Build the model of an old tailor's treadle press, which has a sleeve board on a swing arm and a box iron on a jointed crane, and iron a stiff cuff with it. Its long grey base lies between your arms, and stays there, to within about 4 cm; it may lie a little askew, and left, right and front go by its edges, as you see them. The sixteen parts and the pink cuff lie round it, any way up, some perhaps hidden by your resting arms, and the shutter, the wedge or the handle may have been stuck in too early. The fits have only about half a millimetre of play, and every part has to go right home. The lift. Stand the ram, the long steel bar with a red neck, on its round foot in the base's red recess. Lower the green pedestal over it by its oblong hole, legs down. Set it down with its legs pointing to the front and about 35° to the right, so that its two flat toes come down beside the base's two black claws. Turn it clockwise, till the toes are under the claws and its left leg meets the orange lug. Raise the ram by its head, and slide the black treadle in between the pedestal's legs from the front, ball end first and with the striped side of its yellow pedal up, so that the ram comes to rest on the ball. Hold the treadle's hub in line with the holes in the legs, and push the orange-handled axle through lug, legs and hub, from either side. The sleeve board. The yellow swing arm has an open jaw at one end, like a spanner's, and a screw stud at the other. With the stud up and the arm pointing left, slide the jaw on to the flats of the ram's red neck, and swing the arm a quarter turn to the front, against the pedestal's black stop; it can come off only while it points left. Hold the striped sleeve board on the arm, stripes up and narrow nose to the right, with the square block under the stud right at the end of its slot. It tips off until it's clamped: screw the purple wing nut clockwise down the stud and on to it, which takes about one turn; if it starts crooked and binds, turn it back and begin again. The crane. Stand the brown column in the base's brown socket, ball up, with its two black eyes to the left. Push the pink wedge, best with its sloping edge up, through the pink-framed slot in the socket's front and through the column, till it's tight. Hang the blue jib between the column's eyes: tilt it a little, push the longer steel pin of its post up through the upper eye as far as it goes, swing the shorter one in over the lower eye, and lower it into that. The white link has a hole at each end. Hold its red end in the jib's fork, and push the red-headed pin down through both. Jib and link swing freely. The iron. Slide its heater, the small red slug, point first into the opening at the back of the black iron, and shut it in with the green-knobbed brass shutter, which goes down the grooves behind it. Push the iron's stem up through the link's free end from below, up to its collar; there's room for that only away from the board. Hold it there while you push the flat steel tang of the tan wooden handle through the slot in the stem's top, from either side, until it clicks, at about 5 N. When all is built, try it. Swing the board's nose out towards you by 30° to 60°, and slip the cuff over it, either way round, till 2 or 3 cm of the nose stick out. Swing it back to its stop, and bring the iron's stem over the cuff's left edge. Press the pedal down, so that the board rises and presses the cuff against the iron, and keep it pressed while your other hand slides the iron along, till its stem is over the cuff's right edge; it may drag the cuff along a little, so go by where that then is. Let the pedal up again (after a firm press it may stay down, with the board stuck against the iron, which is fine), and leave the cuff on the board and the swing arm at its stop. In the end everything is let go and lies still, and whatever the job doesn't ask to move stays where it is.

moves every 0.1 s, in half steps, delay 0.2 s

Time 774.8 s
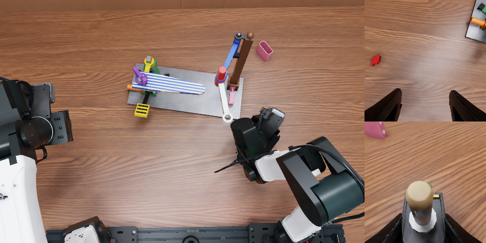C571 R565723330547551572585497447040 L427673309498591541599495514044

R503408513528508510490 L547476514491486463500
R508408515535512512490 L553478515491486460500
R515410511537518512490 L553478515490486458500
R523412501540522513490 L554478514489486457500
R526412496542522514490 L556478515489486457500
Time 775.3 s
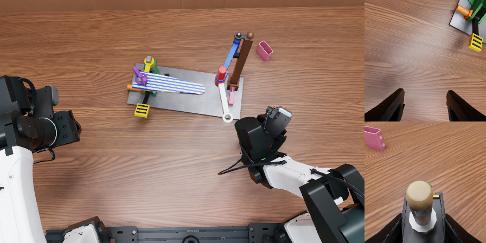C571 R566712329548547574583502445040 L435671306517593532593475525043

R527414492542522514490 L557478514489486457500
R525414492543522516490 L559478512489484457500
R522418489543522516490 L557476511489484457500
R519420486541520517490 L559476510487486455500
R518420484541518517490 L557476511487486455500
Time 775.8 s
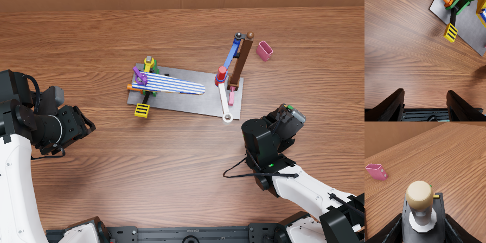C571 R571700327554536577576518438040 L445670305538589526580455538043

R514418485543514518490 L559476512486486454500
R510420484543512518490 L559476510485486455500
R505422482543510518490 L558480505482486455500
R501422483543508521490 L556484504482486455500
R498424483544506523490 L549490502481488460500
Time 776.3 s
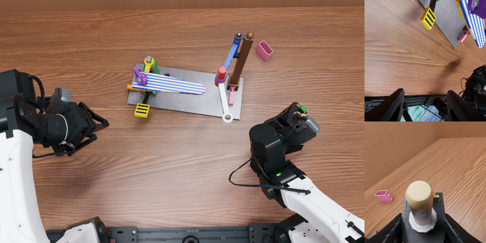C571 R573690323557525578570535438040 L455666305558578524562439550043

R495424483542504524490 L545490500484492466500
R491428481541500523490 L532492504490496477500
R488428484540498524490 L522494504494498484500
R484432482538494525490 L512498505498500491500
R481432485538492525490 L510498505
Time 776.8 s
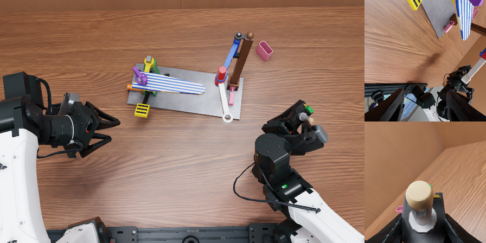C571 R572679320555514582565554447040 L461664304569569521547434559043

R476432484537488524490 L508500506
R474434486533486522490 L508500506
R468436485530482522490 L508500506
R465434488528478520490 L507500505
R461434489527476519490 L507500505
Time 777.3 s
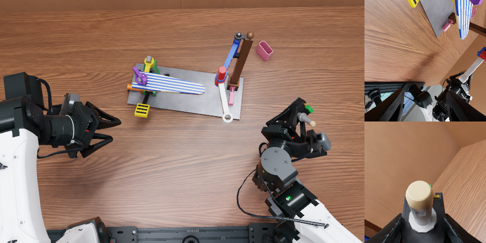C571 R566669317547504588561570464040 L461664304570568521546434560043

R457434490526472514490 L507500505
R451436490523470511490 L507500505
R447438491522468507490 L507500505
R444438491521466506490 L507500505
R444438491520466504490 L505500506
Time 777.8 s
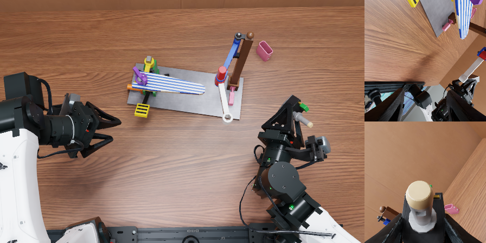C571 R559661315535496594559578481040 L461664304570568521546434559043

R443438489520464501490 L504502505
R440434489521464500490 L501502504
R438432487521464497490
R437432486520464496490
R440432486520466496490
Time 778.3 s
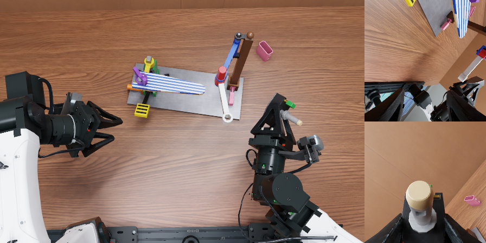C571 R549655314517489598563578498040 L462664304571567521546433558043

R446430486521468497490
R453430486520472498490
R464436489517478501490
R468436488518480505490
R471432488519482507490
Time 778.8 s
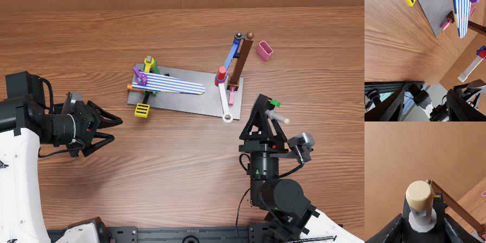C571 R541653313502485599569572509040 L462664304571567521546433559043

R471432488519482507490
R471434488518482505490
R473432487518482505490
R473430487519482507490
R478430487518484508490
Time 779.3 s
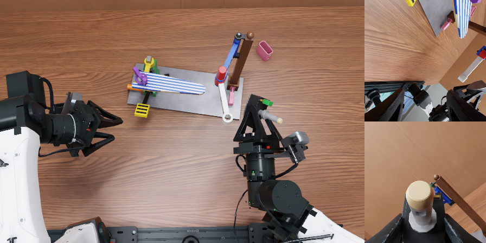C571 R537652312497483599571569514040 L462664304571567521546434559043

R484432488516486510490
R487434488516488512490
R488436489515488514490
R491436489515488514490
R491436489515488514490
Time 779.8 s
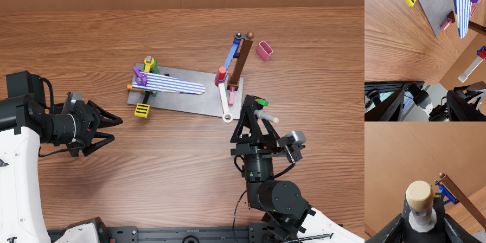C571 R535651312494482598572568517040 L462664304571567521546434559043

R491438489515490514490
R492438491515490514490
R494438490515490514490
R494436490515490514490
R494438490515490514490
R492438491515490514490
R492440491515490514490
R494438490515490514490
R494438490515490514490
R494438490515490514490
R492438491515490514490
R492440491515490514490
R494438490515490514490
R495438491515492514490
R495438491515492514490
R494438490515492514490
R496436490514492517490
R496436490514492517490
R496436490514492517490
R496436490514492517490
R477430486518484508490
R459424483521478503490
R443434481523474493490
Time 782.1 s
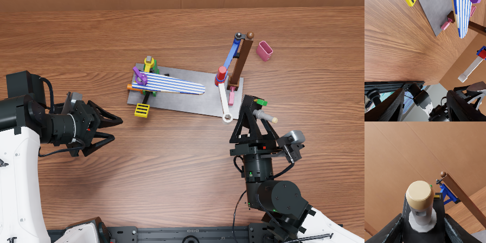C571 R534649312492481598571567519040 L462664304571567521546434559043

R438444480522472486490
R438452480523474480490
R436448479523474480490
R439448479525474480490
R439448479525476480490
